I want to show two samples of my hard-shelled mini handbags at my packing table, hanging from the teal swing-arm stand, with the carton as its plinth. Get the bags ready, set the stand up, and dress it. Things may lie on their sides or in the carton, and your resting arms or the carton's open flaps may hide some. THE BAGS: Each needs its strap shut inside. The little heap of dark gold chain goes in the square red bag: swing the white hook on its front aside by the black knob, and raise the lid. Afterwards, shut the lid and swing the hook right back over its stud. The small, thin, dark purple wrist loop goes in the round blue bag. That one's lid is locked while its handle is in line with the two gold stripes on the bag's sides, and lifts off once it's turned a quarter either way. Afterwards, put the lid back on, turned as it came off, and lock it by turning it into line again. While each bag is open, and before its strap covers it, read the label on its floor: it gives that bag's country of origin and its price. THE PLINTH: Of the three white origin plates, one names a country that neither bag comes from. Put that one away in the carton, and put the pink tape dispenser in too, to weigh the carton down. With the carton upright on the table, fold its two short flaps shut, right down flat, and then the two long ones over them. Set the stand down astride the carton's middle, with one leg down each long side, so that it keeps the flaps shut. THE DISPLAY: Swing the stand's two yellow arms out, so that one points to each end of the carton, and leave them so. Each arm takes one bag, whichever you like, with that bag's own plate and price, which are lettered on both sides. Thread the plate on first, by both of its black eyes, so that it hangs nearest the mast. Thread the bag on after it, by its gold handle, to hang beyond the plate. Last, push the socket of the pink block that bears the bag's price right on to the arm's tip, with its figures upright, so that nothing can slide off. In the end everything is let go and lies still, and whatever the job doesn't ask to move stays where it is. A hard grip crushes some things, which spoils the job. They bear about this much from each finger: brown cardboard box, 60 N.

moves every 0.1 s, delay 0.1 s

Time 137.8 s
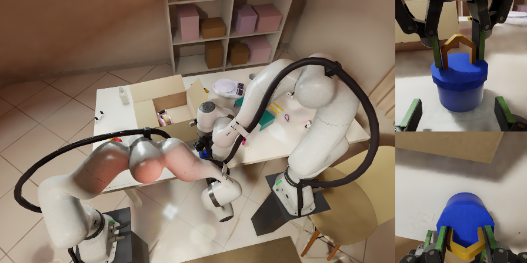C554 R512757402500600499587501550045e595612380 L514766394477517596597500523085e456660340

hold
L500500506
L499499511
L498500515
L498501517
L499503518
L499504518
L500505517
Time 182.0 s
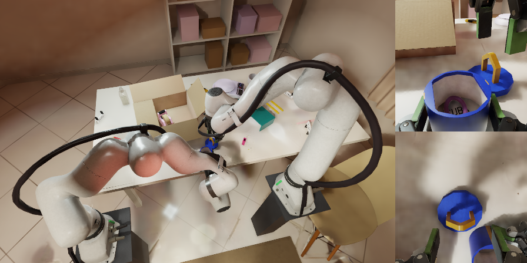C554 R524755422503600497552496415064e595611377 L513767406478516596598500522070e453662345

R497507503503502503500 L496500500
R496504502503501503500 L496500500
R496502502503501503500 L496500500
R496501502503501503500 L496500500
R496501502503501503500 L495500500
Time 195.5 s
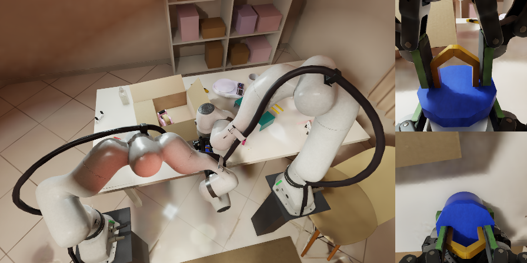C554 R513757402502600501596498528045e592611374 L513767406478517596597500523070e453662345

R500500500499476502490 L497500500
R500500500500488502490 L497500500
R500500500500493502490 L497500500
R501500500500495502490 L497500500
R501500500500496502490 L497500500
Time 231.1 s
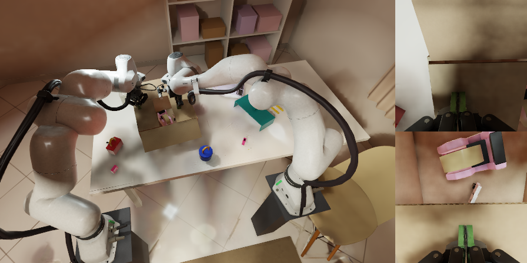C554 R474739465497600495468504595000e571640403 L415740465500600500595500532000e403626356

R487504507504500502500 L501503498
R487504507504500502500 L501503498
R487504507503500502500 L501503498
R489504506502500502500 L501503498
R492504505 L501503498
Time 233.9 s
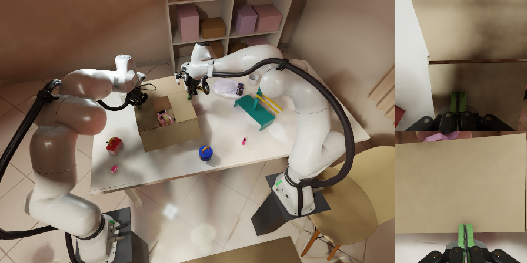C554 R490737482475596487470506595000e586635410 L415740465500600500595500532000e403626356

R543484460494497509500 L501503498
R541485455495497508500 L501503498
R540486452495497509500 L501503498
R543488448494497511500 L501503498
R538488457496497508500 L501503498
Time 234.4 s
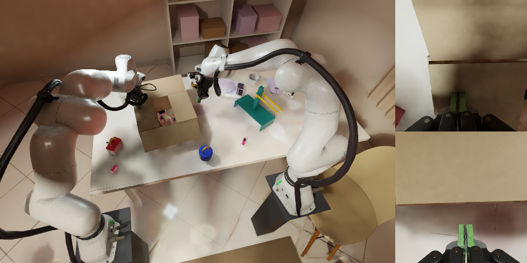C554 R503736474464591478469510594000e597625406 L415740465500600500595500532000e403626356

R537493455496497509500 L501503498
R534497450495497510500 L501503498
R533501444494497512500 L501503498
R528499454496498509500 L501503498
R522505454496498509500 L501503498
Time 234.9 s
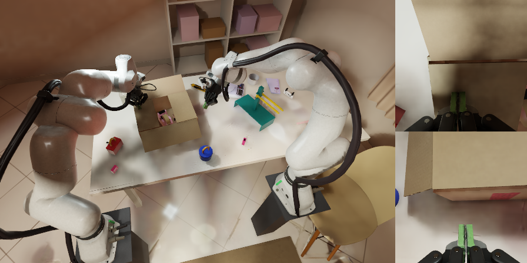C554 R512737463454584471466514593000e603619402 L415740465500600500595500532000e403626356

R514509452496498510500 L501503498
R510516447494498512500 L501503498
R509511457496498509500 L501503498
R505514461496498509500 L501503498
R498517463496498510500 L501503498
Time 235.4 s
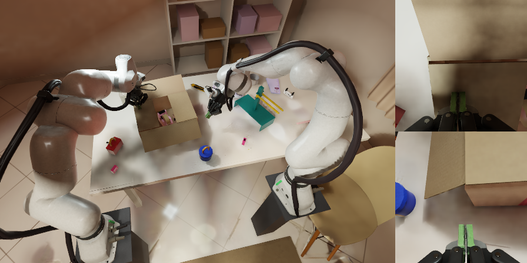C554 R515744450445576465465517592000e606618401 L415740465500600500595500532000e403626356

R492523460496499511500 L501503498
R494519467497499509500 L501503498
R492521467497498509500 L501503498
R491519469497498509500 L501503498
R490518470497499509500 L501503498
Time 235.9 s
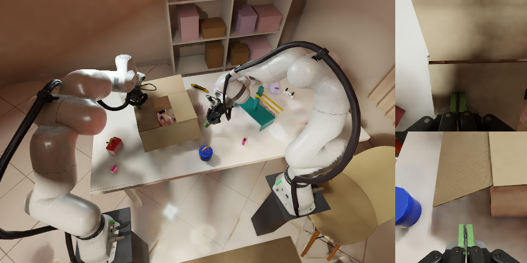C554 R512753441439569461463518591000e605622405 L415740465500600500595500532000e403626356

R491515472497499508500 L501503498
R491511476498499507500 L501503498
R491507481499499505500 L501503498
R491503484500499505500 L501503498
R491499487500499504500 L501503498
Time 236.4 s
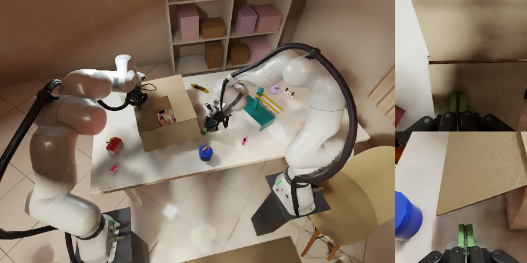C554 R509761434436565458462520590000e604627411 L415740465500600500595500532000e403626356

R491498489501499504500 L501503498
R492497490501499504500 L501503498
R492498489501499504500 L501503498
R492498489501499503500 L501503498
R493497489501499503500 L501503498
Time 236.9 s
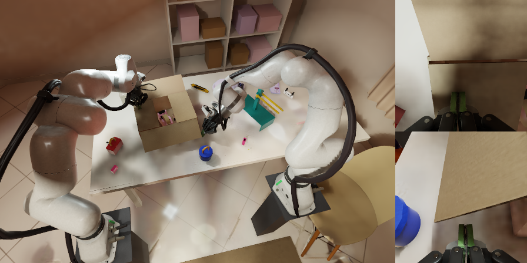C554 R506764432435564458461520590000e603629413 L415740465500600500595500532000e403626356

R494495490501499503500 L501503498
R496493492501499503500 L501503498
R497492493501499503500 L501503498
R498492493501499503500 L501503498
R499493493 L501503498
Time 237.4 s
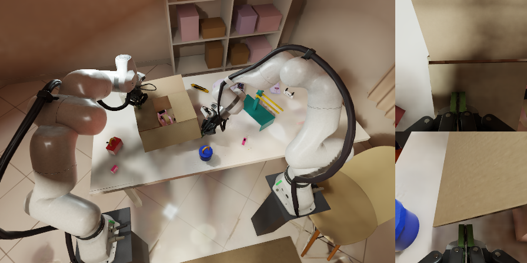C554 R505764431435563458461520590000e603630414 L415740465500600500595500532000e403626356

R501494494 L501503498
R504496496 L501503498
R505496497 L501503498
R506496499 L501503498
R505496499 L501503498
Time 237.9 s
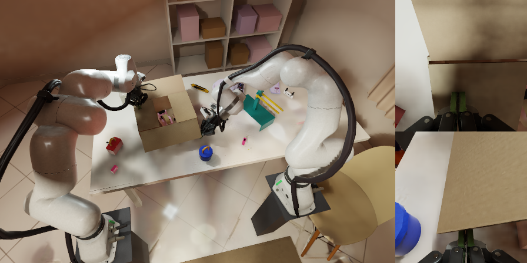C554 R504764430434562458460518590000e603630414 L415740465500600500595500532000e403626356

R503497499 L501503498
R501498499 L501503498
L501503498
L501503498
L501503498
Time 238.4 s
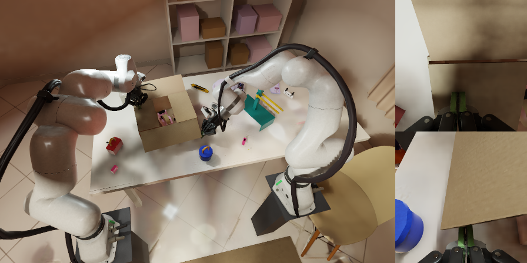C554 R505763429434562458460518590000e603629413 L415740465500600500595500532000e403626356

L501503498
R498497498 L501503498
R496495495 L501503498
R495492493 L501503498
R495490492 L501503498
R497492494 L501503498
R499495497 L501503498
R503489493 L501503498
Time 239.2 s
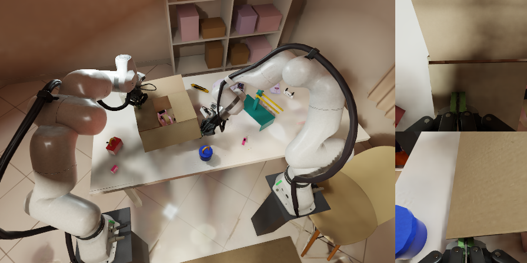C554 R503761427434562458460518590000e603627411 L415740465500600500595500532000e403626356

R505483489 L501503498
R506475486 L501503498
R507469485 L501503498
R507465486 L501503498
R506463488 L501503498
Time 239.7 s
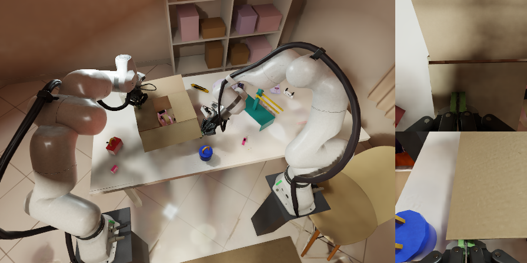C554 R504755424433562458460517590000e604623406 L415740465500600500595500532000e403626356

R505462491 L501503498
R504462493 L501503498
R503462497 L501503498
R502463499 L501503498
R501464503 L501503498
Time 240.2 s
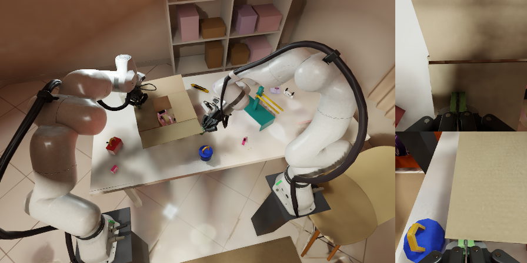C554 R505743422433562458459517590000e606615396 L415740465500600500595500532000e403626356

R500464505 L501503498
R498466508 L501503498
R497467511 L501503498
R495469515 L501503498
R493470519 L501503498
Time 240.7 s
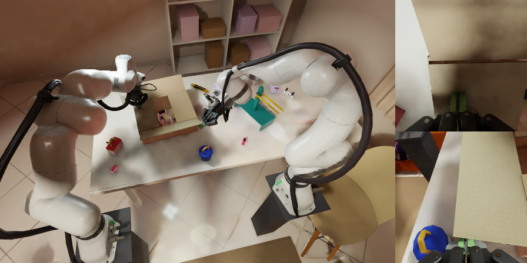C554 R504732425433562459460516590000e607611387 L415740465500600500595500532000e403626356

R492472523 L501503498
R491475526 L501503498
R493482521 L501503498
R495489514 L501503498
R497495508 L501503498
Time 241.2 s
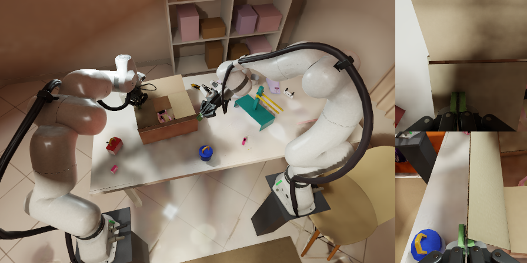C554 R502723431433562460461516591000e608610386 L415740465500600500595500532000e403626356

R498498505 L501503498
R498499505 L501503498
R498499505 L501503498
R498499505 L501503498
R498500504 L501503498
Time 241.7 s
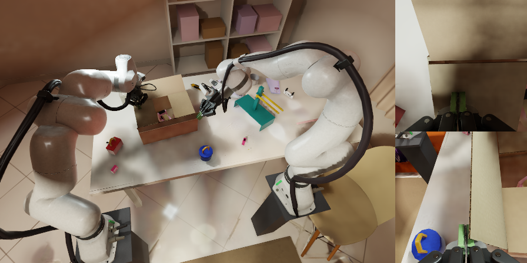C554 R502722432434563459460517590000e608610386 L415740465500600500595500532000e403626356

R498501503 L501503498
R498502502 L501503498
R498502500 L501503498
L501503498
L501503498
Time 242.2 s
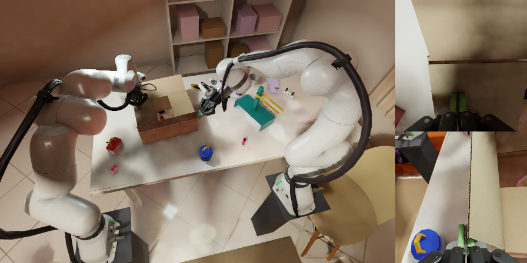C554 R501722433434562458460519590000e608611388 L415740465500600500595500532000e403626356

L501503498
L501503498
R509500504502501500500 L504488495
R518500509 L507474492
R524500513503501500500 L508464491
R518500523505501501500 L512455484
R510499532506501502500 L515451477502499501500
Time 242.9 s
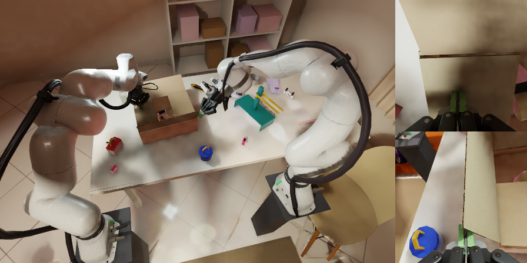C554 R504723436433562459461519590000e608611389 L419737464501600499595499530000e403625355

R501498539507501502500 L518450470502498502500
R497499534506501502500 L513459471502498503500
R493502538505502502500 L511461467502498504500
R491506542505502502500 L510462465502498504500
R489507548506503502500 L511460463502497504500
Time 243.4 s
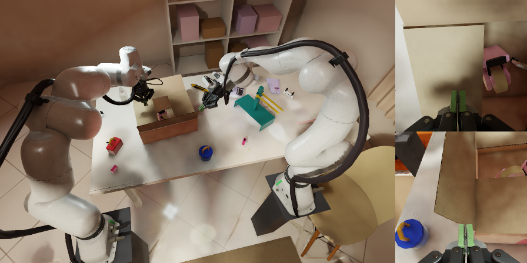C554 R505721447432564463462513592000e609613392 L429725459503600500596497529000e403620348

R489507541505503502500 L507465467502497504500
R488507542505503502500 L508465466503498505500
R486506543505503502500 L509465465503498505500
R485505547506503502500 L512464462503498505500
R487505540505503502500 L508469467503497504500
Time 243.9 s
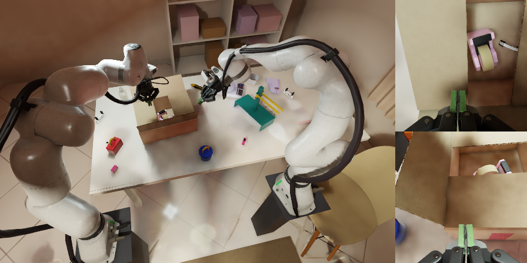C554 R502722461430564468464507593000e608618401 L438715450502600501596497529000e403615340

R486505542505503501500 L509471466503497504500
R486505544505503501500 L510474464503497504500
R484504548506504501500 L514475461504497505500
R486504541505504502500 L509478466504498505500
R486504542504504502500 L511481465504498504500
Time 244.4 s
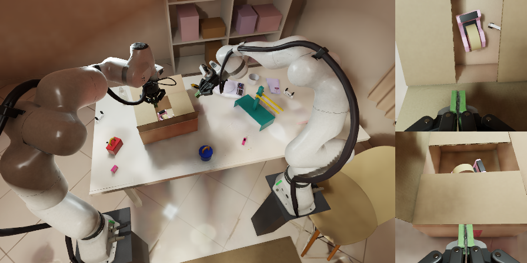C554 R499723475428564474466501594000e607623408 L448708440502600502595498530000e402611332

R486504544505503502500 L512483463504497504500
R484503549506504502500 L515485461504497504500
R485503542505504502500 L509487467504497504500
R485503543505504502500 L511488467504498504500
R485503545505504502500 L511489467505497504500
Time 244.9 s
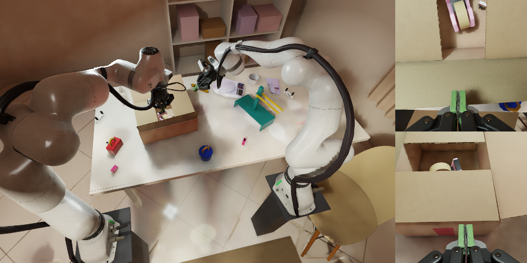C554 R496724489426564479469496595000e605630415 L459706429501600503595498530000e402608326

R484502550505504502500 L515490464505497504500
R485502543505503502500 L510490470505497504500
R484502545505504502500 L505496476505498503500
R483502548505504502500 L500502483505498503500
R482501553506504502500 L498508486506497503500
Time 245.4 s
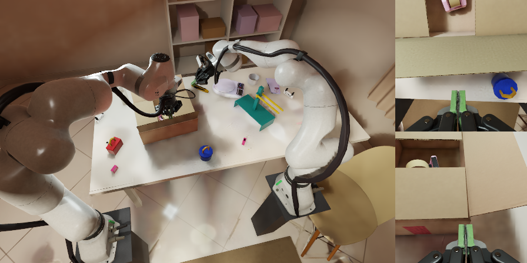C554 R493725502425564484471491595000e602638421 L469706418500600503595500530000e402607322

R485500543505503502500 L495505492506497502500
R484500544504503503500 L493506496506498502500
R484500546504503503500 L491507501506498502500
R484499552505503503500 L489510504506498502500
R486499540504502503500 L490507504506498502500
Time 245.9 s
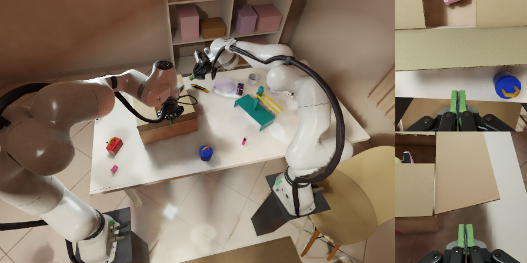C554 R489726517424564490475485596000e598648426 L470711415499600503595500530000e403607321

R489499527502502503500 L490512505506498502500
R492498515 L491516506506498501500
R494496509 L488516513505498501500
R496494506 L486515520505498501500
R497493504 L481505533504498501500
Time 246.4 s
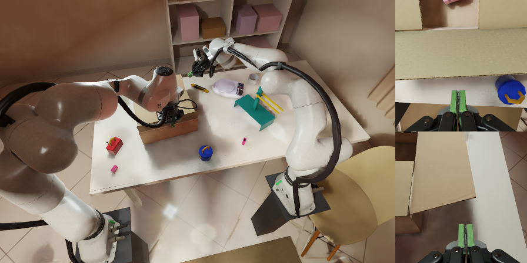C554 R487727525422563493477482596000e595657429 L470718415499600503595500530000e404608323

R498495503 L478495544503499501500
R499498502 L481490541503500501500
L481487544502500501500
L481487544500500501500
L484488536
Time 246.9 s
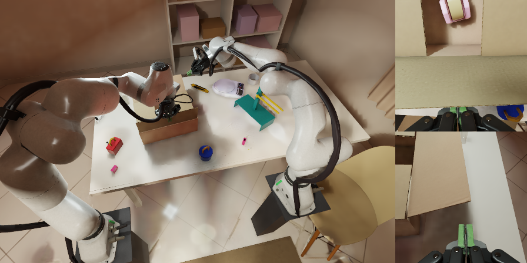C554 R486725526422562493477482596000e595658429 L465719427500600504595499532000e405610330

L483493540
L483497543499501501500
L485498535
L484505537
L484511539
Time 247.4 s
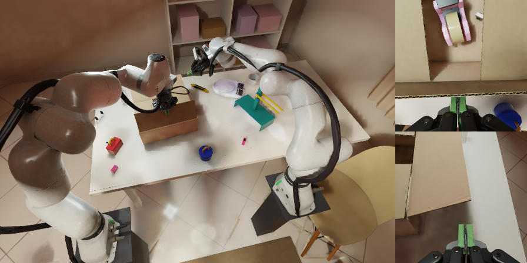C554 R486726526422562493477482596000e594658429 L461719439500600503595499532000e407615338

L486508531
L486515531502500501500
L486519530503500501500
L488516526503500501500
L489517524504500501500e509511512
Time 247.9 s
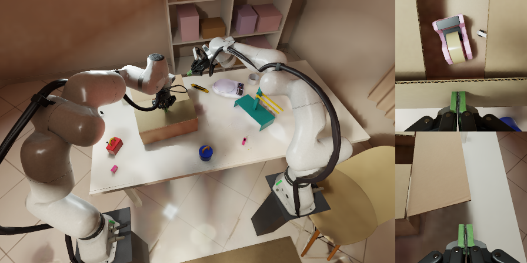C554 R486726526422562493477482596000e594658429 L458727448500600501595500532000e409620346

L490516521504501501500e508510509
L492514518504501501500
L493510515504501501500
L494507513504501501500
L494504512504501501500
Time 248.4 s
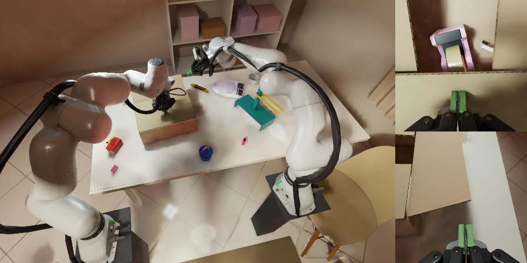C554 R486726526422562493477482596000e594658429 L456736453499600502595500532000e411624350

L495502511503501501500
L495501510503500501500
L494502510503500501500
L494505509503500501500
L494505509503500501500
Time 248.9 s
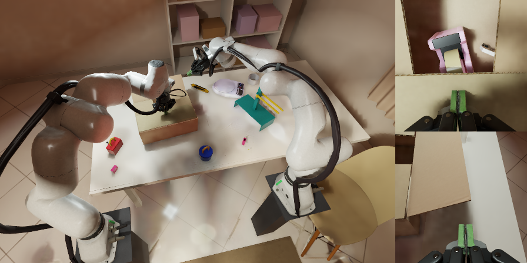C554 R486726526422562493477482596000e594659429 L456738454500600502595500532000e411625352

L494505509503501501500
L494505509503501501500
L494505509504501502500
L494505509504500502500
L494505509504500502500
L494505509504500502500
L494505509503500501500
L494505509503500501500
L494505509503500501500
L494505509503500501500
L494505509503500501500
L494505509504500501500
L494505509504501502500
R492508499 L494505509504501502500
R483517499 L494505509504501502500
R475524499 L494505509504500502500
R469530502 L494505509504501502500
R466531506 L494505509504500502500
R466529509501503501500 L494505509503500502500
R473519510502503501500 L494505509504500502500
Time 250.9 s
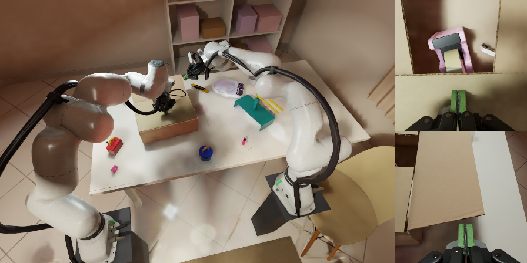C554 R478732521423563490475483595000e590663429 L456738454500600502595500532000e411625352

R480509510502504501500 L494505509504501502500
R487497509502504501500 L494505509504500502500
R492489507502504501500 L494505509504500502500
R497482502501503501500 L494505509504500502500
R500476496 L494505509503500502500
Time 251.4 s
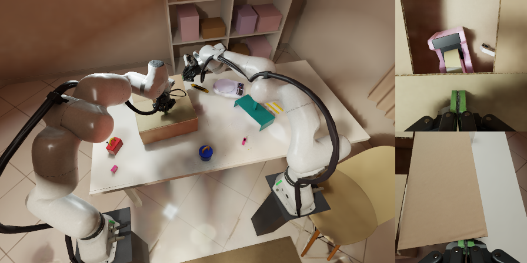C554 R472734521422563491475482595000e586667428 L456738454500600502595500532000e411625352

R502473489 L494505509503500502500
R505472483 L494505509504500502500
R507473478 L494505509504500502500
R508475474 L494505509503500502500
R507482479 L494505509504500501500
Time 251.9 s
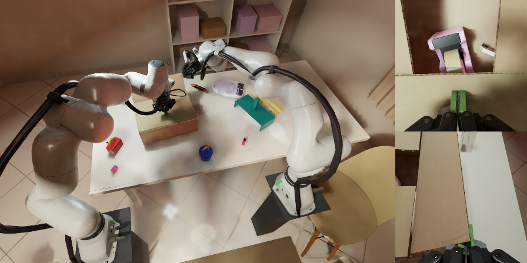C554 R472725517423563493476482595000e588658426 L456738454500600502595500532000e411625352

R506490485 L494505509503500501500
R504495492 L494505509503500502500
R502499496 L494505509504500501500
L494505509503501502500
R499499500501502503500 L494505509503501502500
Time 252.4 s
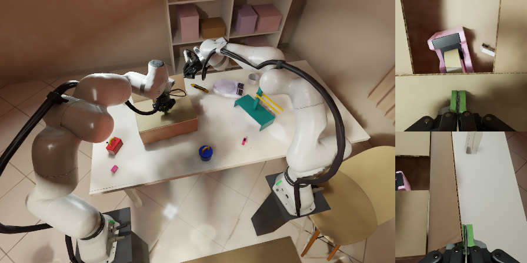C554 R474722513423564492476483596000e591650424 L456738454500600502595500532000e411625352

R499498501 L494505509504500502500
R500498501 L494505509503500502500
R500497501 L494505509503500502500
R500498501 L494505509503500502500
L494505509504500502500
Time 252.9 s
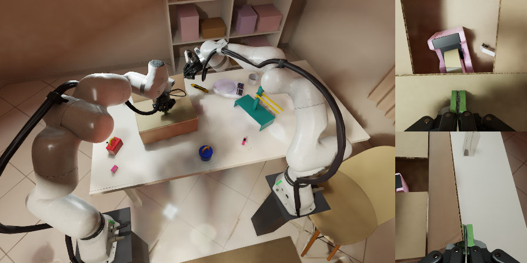C554 R474722513422562494478482596000e592650424 L456738454500600502595500532000e411625352

L494505509503500502500
L494505509503500502500
L494505509503500502500
R511500507500499499500 L491491512504500502500
R523499514 L488476515504500502500
R531499518 L486467517503500502500
R539497509499497497514 L478460522503501502500
R543495497499495495506 L471457524
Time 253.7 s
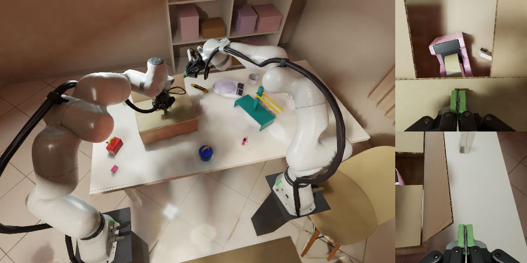C554 R479721517422562496479480596001e594649425 L455735457500600503595499533000e411625352

R545493486499494494500 L465456527
R537494483499495494495 L468463521
R539494479499495493505 L469464522
R541494478499495493505 L469465523
R546494477498494493500 L467463526
